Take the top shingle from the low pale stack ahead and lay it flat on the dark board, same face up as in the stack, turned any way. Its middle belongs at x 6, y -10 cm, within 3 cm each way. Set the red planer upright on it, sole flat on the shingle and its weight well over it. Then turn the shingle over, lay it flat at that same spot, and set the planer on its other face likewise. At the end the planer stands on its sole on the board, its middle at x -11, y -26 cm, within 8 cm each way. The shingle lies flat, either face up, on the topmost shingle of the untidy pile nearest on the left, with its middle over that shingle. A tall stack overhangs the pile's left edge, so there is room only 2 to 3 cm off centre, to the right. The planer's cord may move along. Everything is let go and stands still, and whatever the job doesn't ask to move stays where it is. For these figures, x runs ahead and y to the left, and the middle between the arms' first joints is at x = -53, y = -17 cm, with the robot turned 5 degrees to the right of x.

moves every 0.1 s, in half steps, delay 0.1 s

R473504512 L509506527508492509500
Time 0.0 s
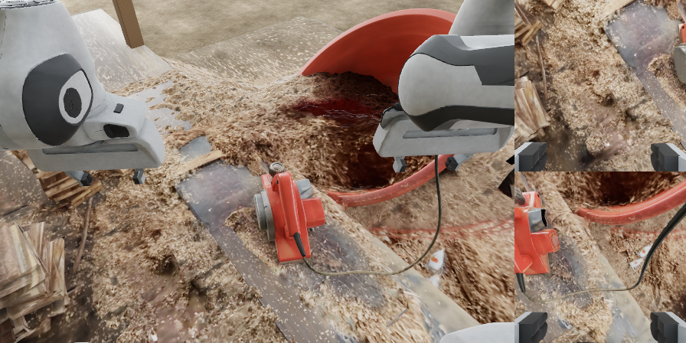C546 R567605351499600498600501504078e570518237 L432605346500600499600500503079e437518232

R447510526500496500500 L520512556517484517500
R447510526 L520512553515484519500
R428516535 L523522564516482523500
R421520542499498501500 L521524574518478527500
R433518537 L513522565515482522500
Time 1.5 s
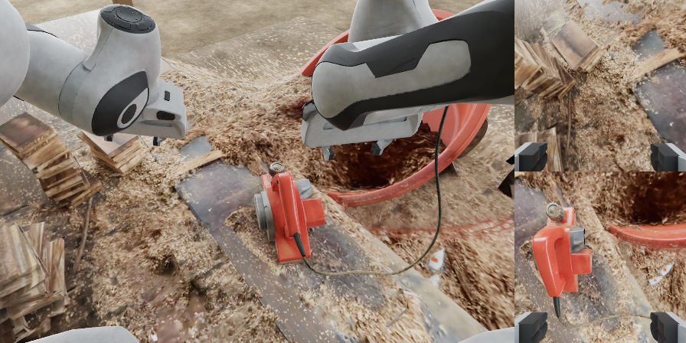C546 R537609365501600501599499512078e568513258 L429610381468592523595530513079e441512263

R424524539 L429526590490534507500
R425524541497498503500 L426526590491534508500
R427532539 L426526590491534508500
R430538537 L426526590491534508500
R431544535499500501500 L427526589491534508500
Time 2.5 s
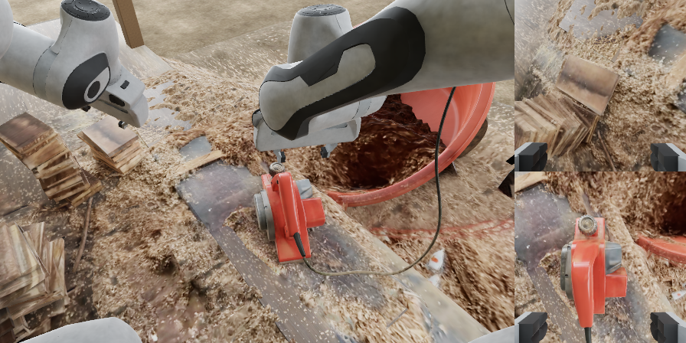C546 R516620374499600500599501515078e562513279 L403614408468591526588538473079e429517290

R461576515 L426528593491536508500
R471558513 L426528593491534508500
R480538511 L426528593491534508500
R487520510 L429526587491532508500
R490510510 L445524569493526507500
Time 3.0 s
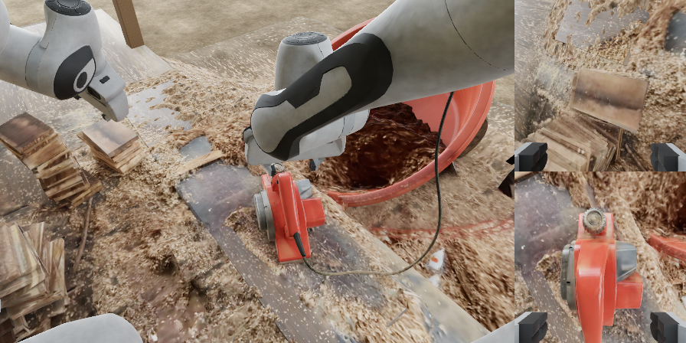C546 R512630375499600499599501515078e560515288 L391616421469591528579541454079e422522301

R491506508 L453522561494522506500
R493508507 L459520553494520506500
R493508504 L463518549496518504500
R494508503 L466516543494516503500
R496506501 L471516536494512503500
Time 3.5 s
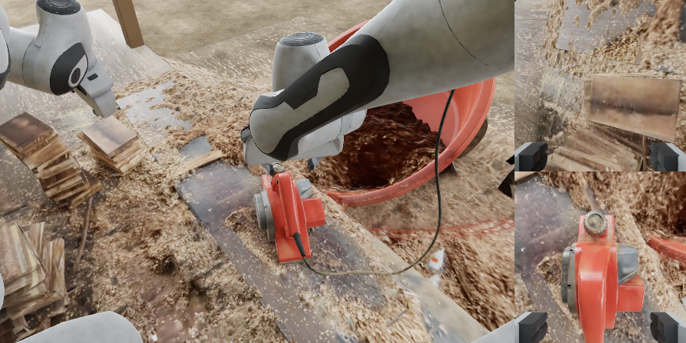C546 R511631376499600500599501515078e560515289 L383618430469590529571543444079e417528308

L475516532494510503500
L480516528496510501500
L481514524494510500500
L481514524494508500500
L481514521494508500500
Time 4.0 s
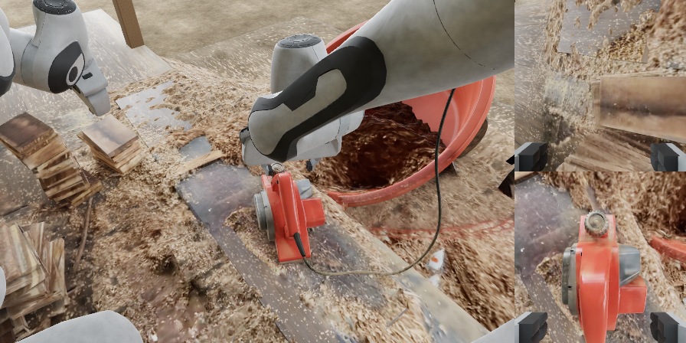C546 R511631376500600500599501515078e559515290 L379619434469590531567544440079e415531311

L487514518494506500500
L493514513494504500500
L496512510496502498500
L498512507
L498510507
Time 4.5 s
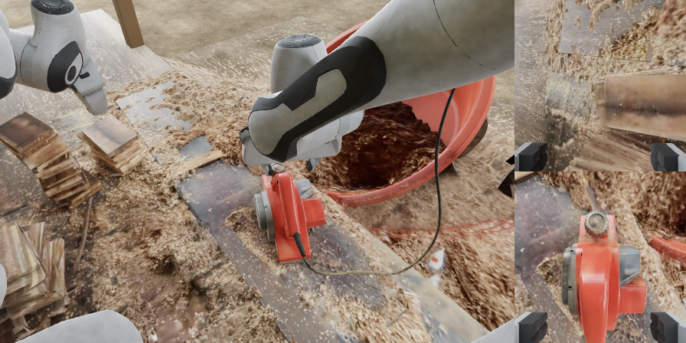C546 R511631376499600500599501515078e559515290 L378619436469590531566544438079e414532313

L498510507
L497510506
L498508504
L497506503
hold
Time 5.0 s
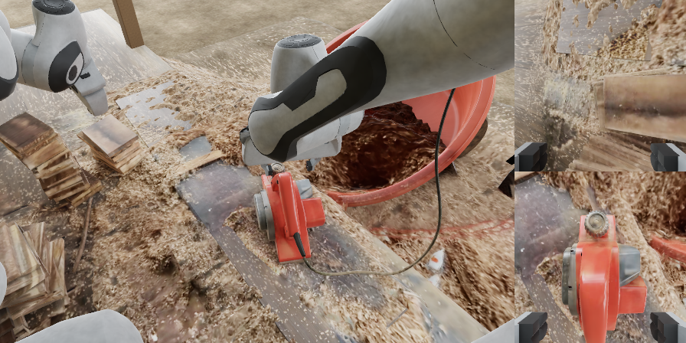C546 R511631376499600500599501515078e559515290 L377620437469590530565543437079e413533314

hold
hold
L503496497
L503498497
L502498496
L502498496
L502498496
L500498497
L500498497
L500498497
L500498497
L500498497
L500498497
L500498497
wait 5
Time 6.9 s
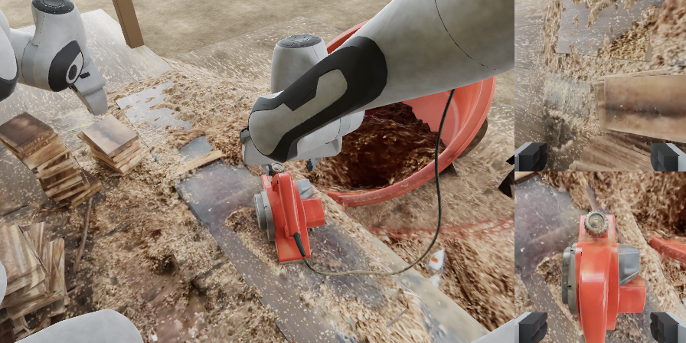C546 R511631376500600500599500515078e559515290 L377620437470591530565542437079e413533314

R497514500500496500500
R493530498500492500500
R492542500500490500500 L520510483507500507500
R491552503500490500500 L540520470515500516500
R493554507500492500500 L560528459523500525500
R493554510 L578534451530500529500
R493544513 L569526456526500522500
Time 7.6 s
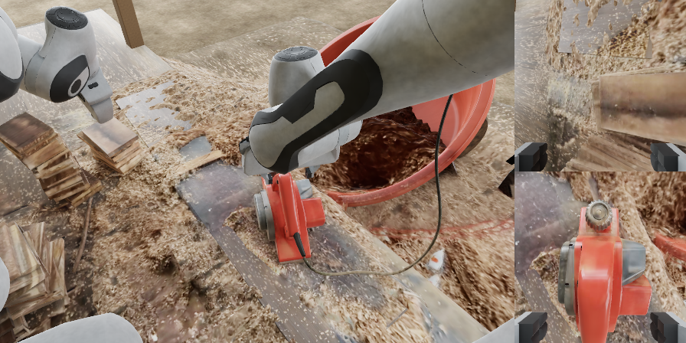C546 R511637374501600500598499518078e559516292 L381623434462586534561551440079e416531313

R493538513 L568522455526502519500
R495534513 L560518459526502519500
R495532513 L555516462526502519500
R495526513 L545512471520502512500
R498520513 L542512477518502507500
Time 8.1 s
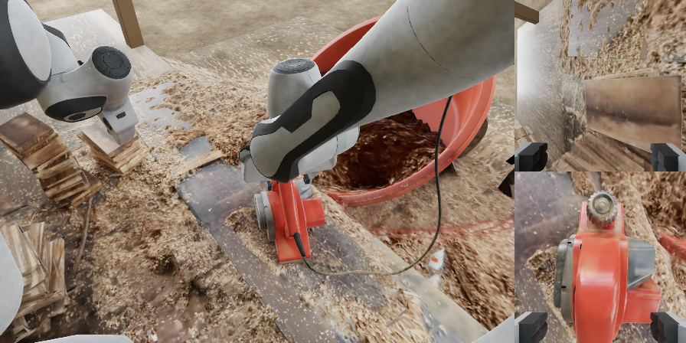C546 R510641374501600499598499520078e558517296 L391628426450574545552568448079e425528311

R498516513 L533510482515502507500
R498512513 L527510482514500509500
R498512513 L526508484513500507500
R498512513 L524506488510500507500
R498512510 L523506489510500507500
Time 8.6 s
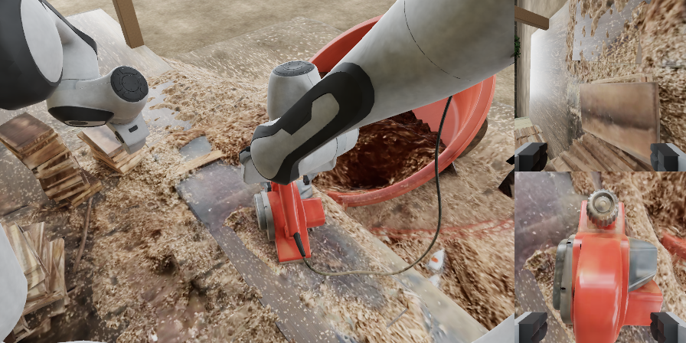C546 R510642375501600500598499520078e558518297 L397630423447568551548574453079e429527310

R497510508 L520504489510500507500
R496506507 L520506489511502509500
R496500507 L519504491510502507500
R496496504 L514504492507502504500
R497496503 L510500496506502503500
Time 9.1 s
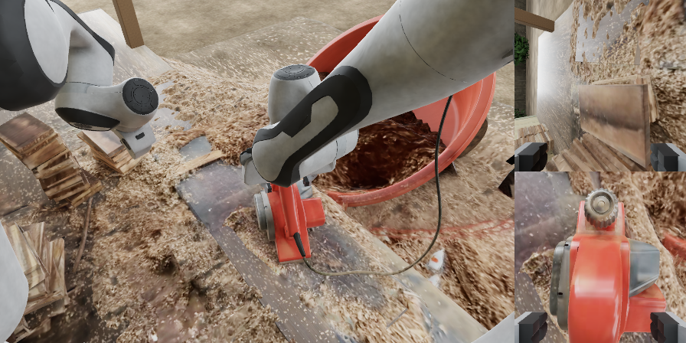C546 R510644375500600500598500519078e558519299 L400632421444564553545577455079e430526309

L507498499
L504498499
L506500500
L506500500
L506502500
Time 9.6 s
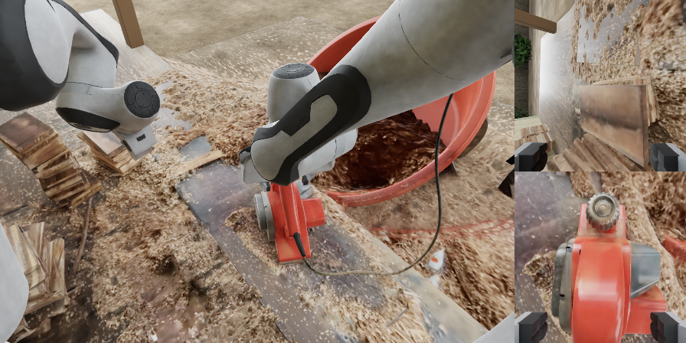C546 R510644376500600500598500519078e557519299 L400631421444562554545578456079e431526309

hold
hold
hold
hold
hold
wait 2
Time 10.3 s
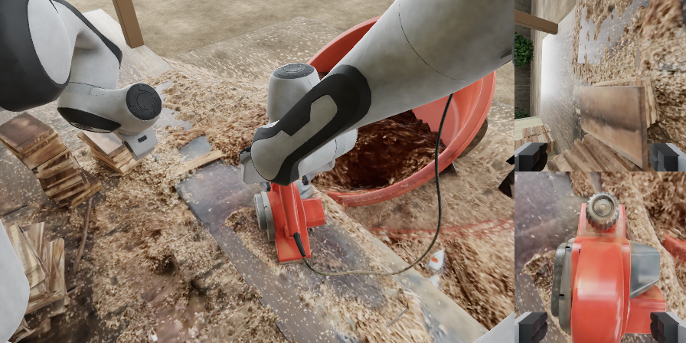C546 R510644376500600500598500519078e557519299 L401632421444562555544579457079e431526309

R500498500500500500460 L498526504503500503500
R500498500500500500460 L497552506504500504500
R500498500500500500460 L496574507506498506500
R500498500500500500460 L497588511506498506500
R503498500500500500468 L498582516506498506500
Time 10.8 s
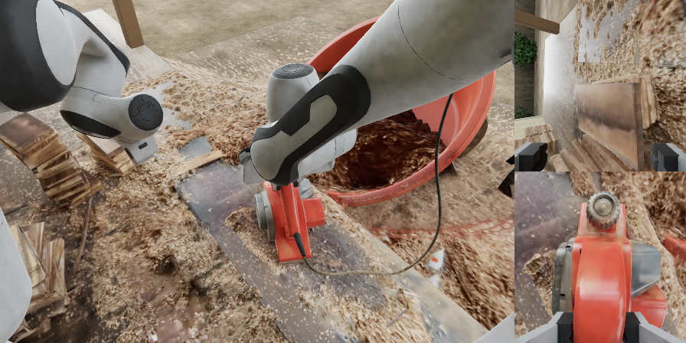C546 R510644376500600500598500519032e557519299 L400636419442559556542581459079e431527311

R503498500500500500468 L499570523504500504500
R503498500500500500468 L494548534506500503500
L485530542506502503500
R503484500 L478518549506502503500
R503468500 L472514549
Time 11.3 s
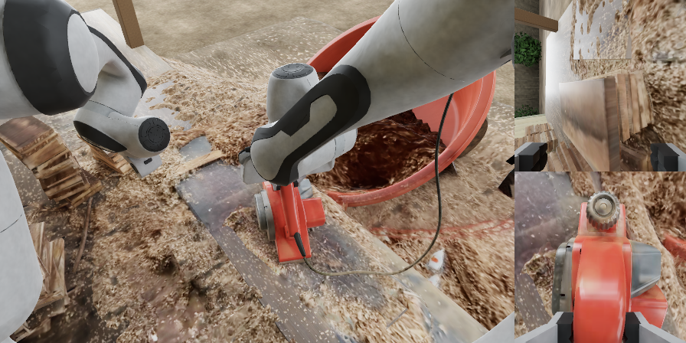C546 R510644376500600500598500519032e557519299 L399645420440556557540583461079e432532317

R503452500 L469510546
R503436500 L468510542
R500420503 L475502535
R498404504 L482496528
R496388510507500504490 L491496522
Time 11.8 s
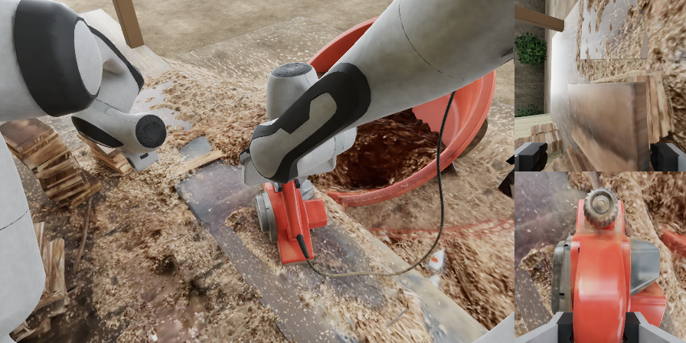C546 R511644374503600496598498519032e558518298 L395644425438553559538585464079e431534319

R491372517510498507490 L494500517496502496500
R487360521513498507490 L495490515496502496500
R485352525514498509490 L494478514496502496500
R484348526515498507490 L493460515494502494500
R484348524515498507490 L490446515494502494500
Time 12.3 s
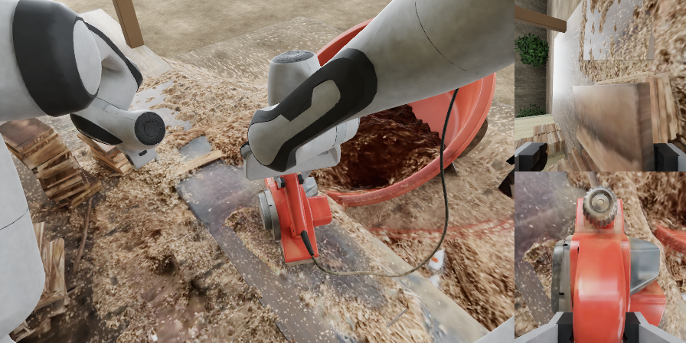C546 R512637373504600493598498519032e559517294 L394642426438552559538586464079e431534319

R483368522514498509490 L490450515494502494500
R483386519514498509490 L490460512494502494500
R483402519514498509490 L491472511494502494500
R483412519513498507490 L493482510494502494500
R481414518511498509490 L493484510494500494500
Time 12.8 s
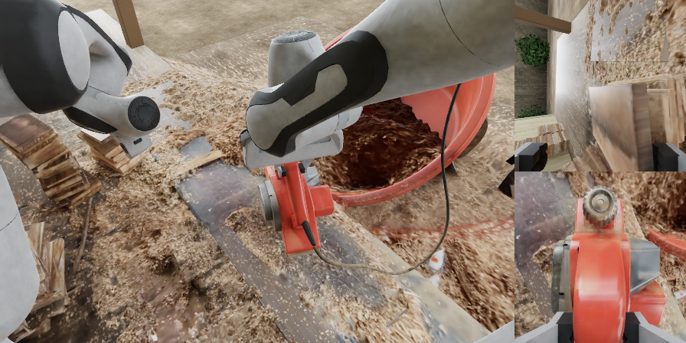C546 R512630373504600494598497519032e560515289 L393634428438552559537586464079e431531315

R483414519512498510490 L493488510494500494500
R481414521514498509490 L494492508494502494500
R481414521514498509490 L496496510494502494500
R481414521514498509490 L497498508494502494500
R481414521514498509490 L497500508496502493500
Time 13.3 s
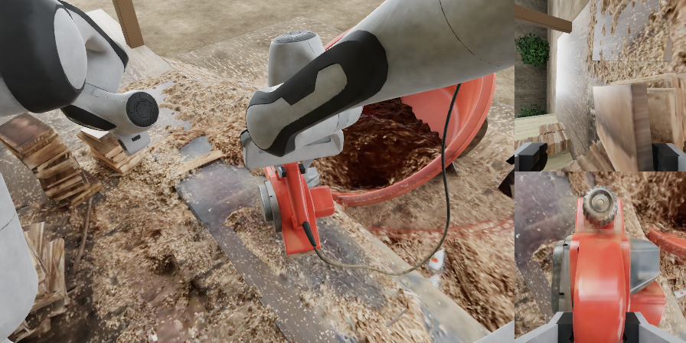C546 R512630373504600494598497519032e560515289 L393632428438552559537585464079e430530315

R481414521514498509490 L497500508496502493500
R481414521514498509490 L494498508
R481414521514498509490 L496500507
R481414521514498509490 L500502506
R481414521514498509490 L504504504
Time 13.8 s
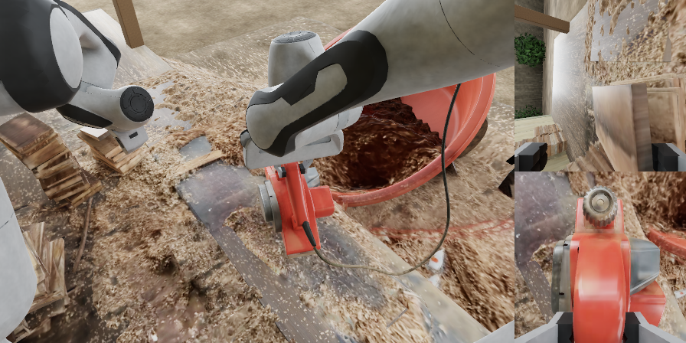C546 R512630373504600494598497519032e560515289 L392631429440555558540584462079e429530315

R481414521514498509490 L506506503
R481414521514498509490 L503506503
R481414521514498509490 L500506503
R481414521514498509490 L499504501
R481414521514498509490 L497504503
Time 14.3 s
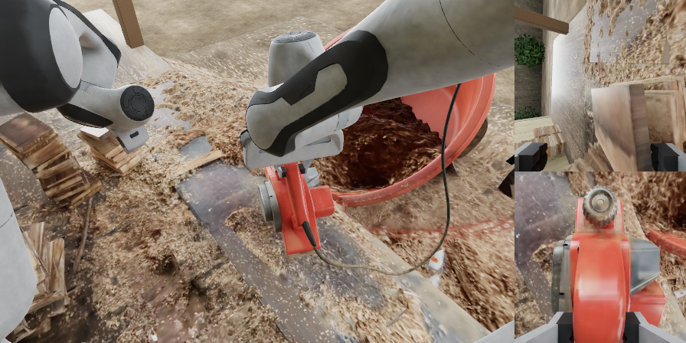C546 R512630373504600494598497519032e560515289 L392632429441555558540583462079e429530315

R481414521514498509490
R481414521514498509490
R481414521514498509490
R481414521514498509490
R481414521514498509490
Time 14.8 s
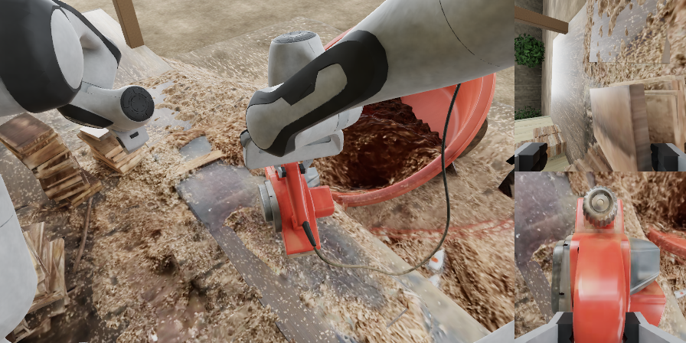C546 R512630373504600494598497519032e560515289 L392632429440555558540583462079e429531315

R481414521514498509490
R481414521514498509490 L500504497
R481414521514498509490 L502510496
R481414521514498509490 L503520494
R481414521514498509490 L504526493
R481414521514498509490 L504532493
R481414521514498509490 L503532494
R481414521514498509490 L504530496
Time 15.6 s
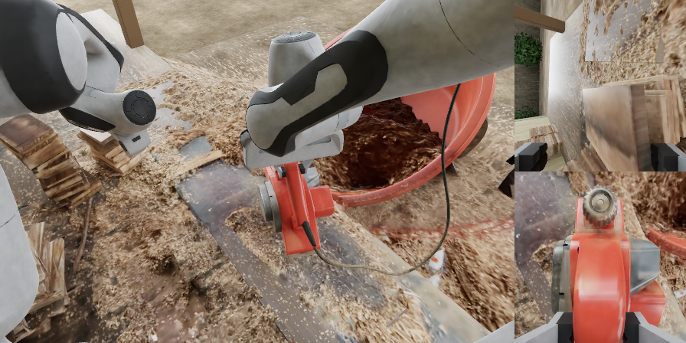C546 R512630373504600494598497519032e560515289 L393636428441557557541582461079e429532317

R481414521514498509490 L503528497
R481414521514498509490 L501524499
R481414521514498509490 L500520500504502504500
R481414521514498509490 L504516496504502504500
R481414521514498509490 L510512493504500504500
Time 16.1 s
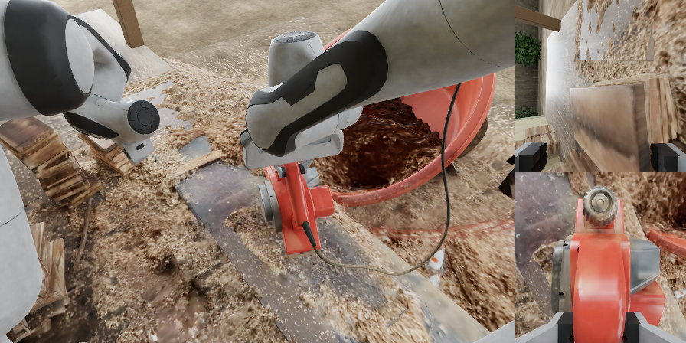C546 R512630373504600494598497519032e560515289 L393641428441557557541582461079e429534319

R481414521514498509490 L519506485
R481414521514498509490 L525502477
R481414521514498509490 L525486471
R481414521514498509490 L526470467
R481414521514498509490 L518438469
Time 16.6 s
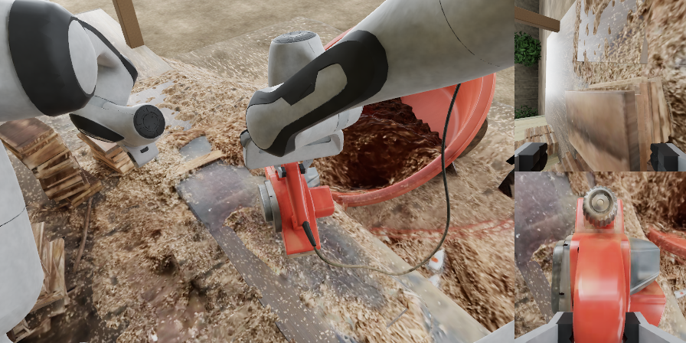C546 R512630373504600494598497519032e560515289 L396643427440557557541582461079e430534319

R481414521514498509490 L511414473
R481414521514498509490 L486412488493500493500
R481414521514498509490 L466422502481498483500
R481414521514498509490 L444444514471498472500
R481414521514498509490 L427460531468500467500
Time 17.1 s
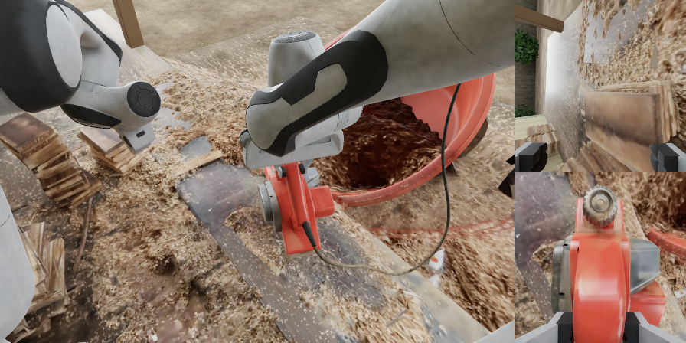C546 R512630373504600494598497519032e560515289 L395631428442561554545579459079e429530314

R481414521514498509490 L444478526478502477500
R481414521514498509490 L454490530481504477500
R481414521514498509490 L470502532479504478500
R481414521514498509490 L477506536479506478500
R481414521514498509490 L480506528486504486500
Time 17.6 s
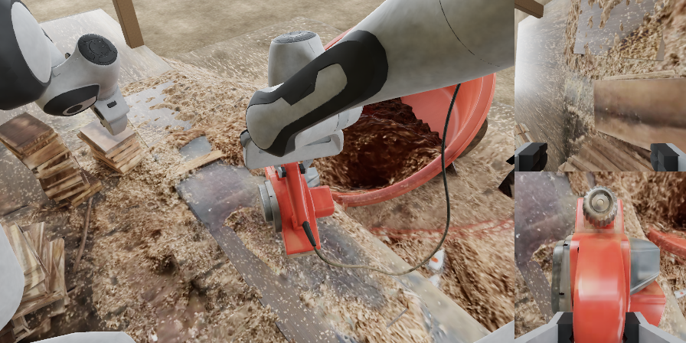C546 R512630373504600494598497519032e560515289 L384625433453578543559563449079e422531314

R481414521514498509490 L480504522488502490500
R481414521514498509490 L483504519486502491500
R481414521514498509490 L485502517486500491500
R481414521514498509490 L485500517487500493500
R481414521514498509490 L487502515487500493500
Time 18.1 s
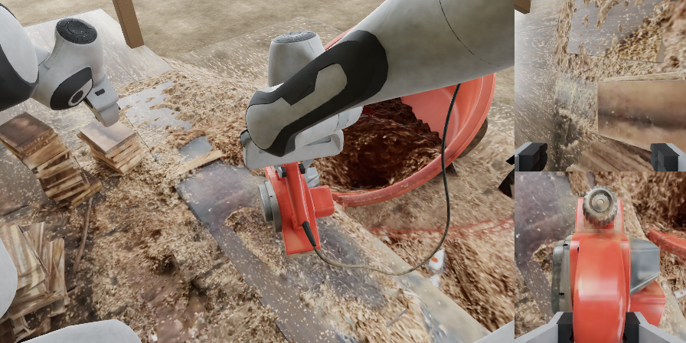C546 R512630373504600494598497519032e560515289 L379625437461584538563554445079e417533315

R481414521514498509490 L488504514489502494500
R481414521514498509490 L490504512489502494500
R481414521514498509490 L490504512489502494500
R481414521514498509490 L494504508490500496500
R481414521514498509490 L500504506493500498500
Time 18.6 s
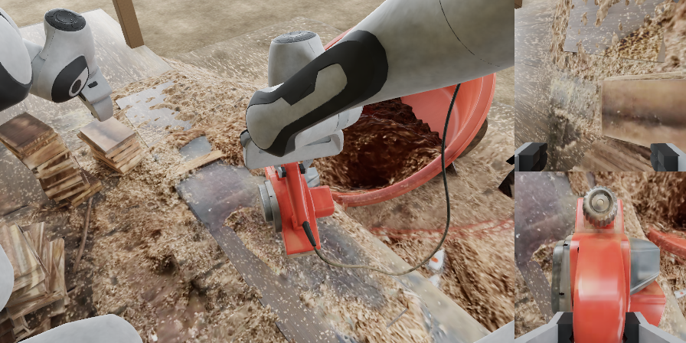C546 R512630373504600494598497519032e560515289 L376624439465587534566549443079e414535317

R481414521514498509490 L503506503494502500500
R481414521514498509490 L506506500
R481414521514498509490 L507506499
R481414521514498509490 L506506497
R481414521514498509490 L504504499
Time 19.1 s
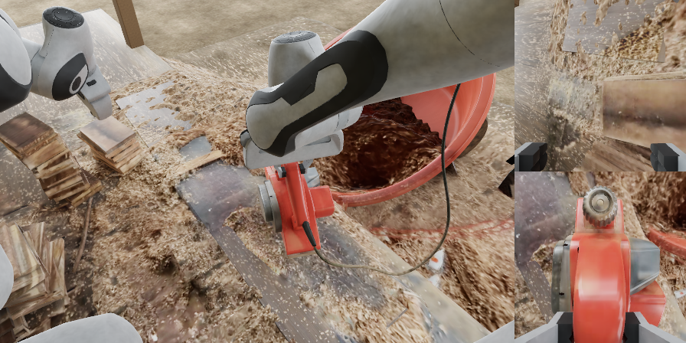C546 R512630373504600494598497519032e560515289 L376625440465588533566547442079e413536317

R481414521514498509490
R481414521514498509490
R481414521514498509490
R481414521514498509490
R481414521514498509490 L483510519
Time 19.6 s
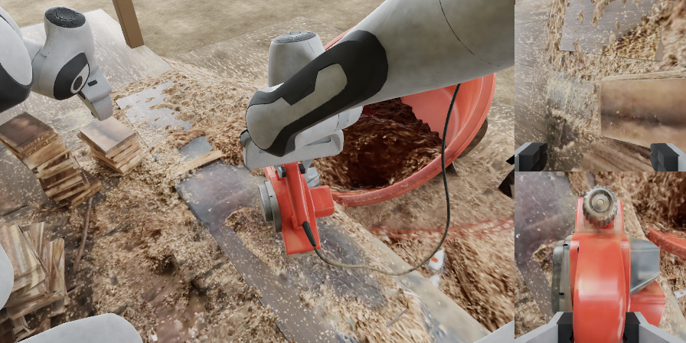C546 R512630373504600494598497519032e560515289 L376625439466588531566547441079e413537318

R481414521514498509490 L467520537499500499500
R481414521514498509490 L449530557497500497500
R481414521514498509490 L438538571
R481414521514498509490 L443536568499500496500
R481414521514498509490 L442536572
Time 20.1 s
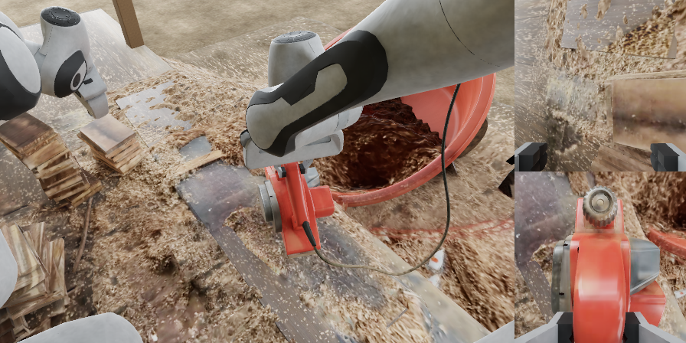C546 R512630373504600494598497519032e560515289 L370628445466589530566545440079e411543322

R481414521514498509490 L443534576499500496500
R481414521514498509490 L455524563
R481414521514498509490 L458528563
R481414521514498509490 L459534561501502499500
R481414521514498509490 L468540550
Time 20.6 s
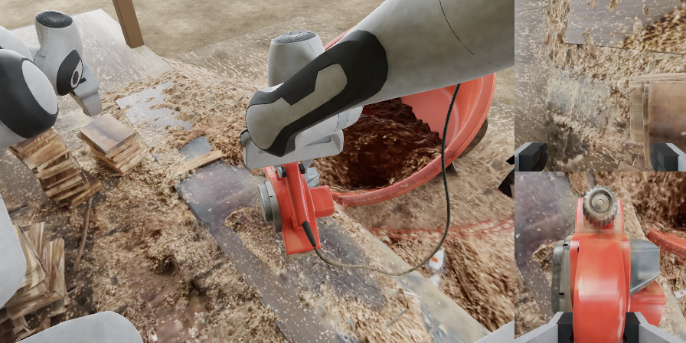C546 R512630373504600494598497519032e560515289 L362634455469591528567542439079e406557330

R481414521514498509490 L476546539
R481414521514498509490 L487546527
R481414521514498509490 L495540518
R481414521514498509490 L507522507
R481414521514498509490 L517508498
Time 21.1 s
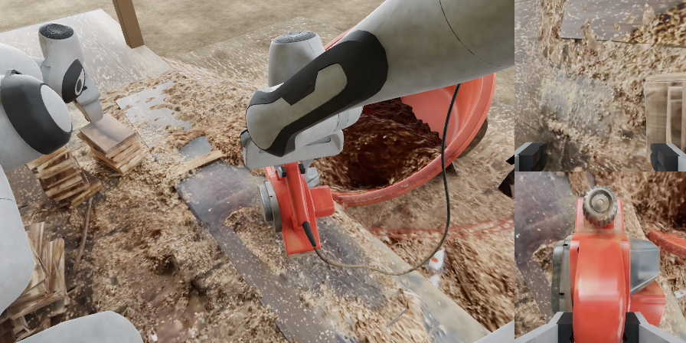C546 R512630373504600494598497519032e560515289 L358643458470591527568541439079e404567334

R481414521514498509490 L527496491
R481414521514498509490 L533492482
R481414521514498509490 L539494474
R481414521514498509490 L545494466
R481414521514498509490 L536494468
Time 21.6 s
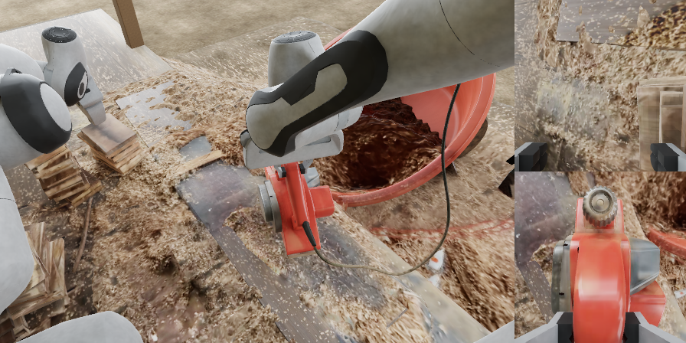C546 R512630373504600494598497519032e560515289 L361644458471591528567540438079e404566334

R481414521514498509490 L526494472
R481414521514498509490 L515468478500498506500
R481414521514498509490 L507442485501498507500
R481414521514498509490 L523430469507498513500
R481414521514498509490 L545430449511498517500
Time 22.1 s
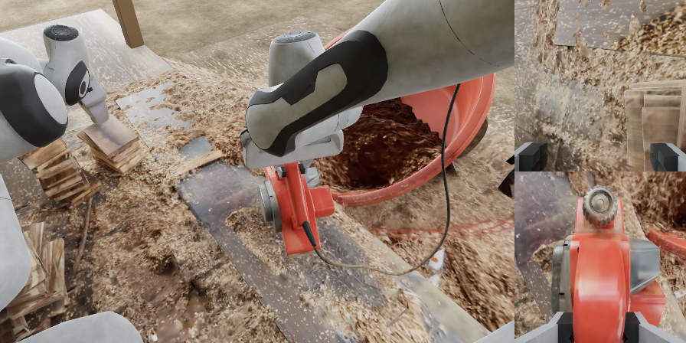C546 R512630373504600494598497519032e560515289 L364641457471591529567541438078e406561332

R481414521514498509490 L554442438512498519500
R481414521514498509490 L567456422514498520500
R481414521514498509490 L573466411517498520500
R481414521514498509490 L576472403518498522500
R481414521514498509490 L579476397519498520500
